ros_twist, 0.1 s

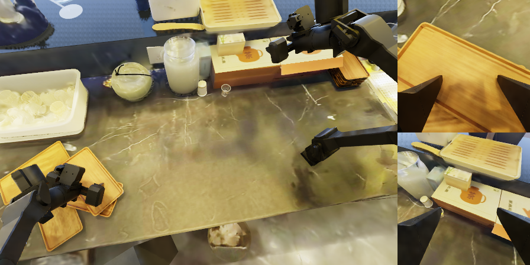R 349 -395 283, 75 -1 -66, 1 -100 2, 86. L 330 374 44, 36 -33 -87, -73 -68 -4, 86. Camera 23 105 732, 37 -21 -91, -51 -86 0

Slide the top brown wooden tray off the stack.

right_twist: {linear: {x: 0.000, y: 0.000, z: 0.000}, angular: {x: 0.00, y: 0.00, z: 0.00}}
right_gripper: {position: 0.086}
left_twist: {linear: {x: 0.016, y: -0.033, z: 0.003}, angular: {x: -0.10, y: -0.14, z: 0.25}}
left_gripper: {position: 0.086}
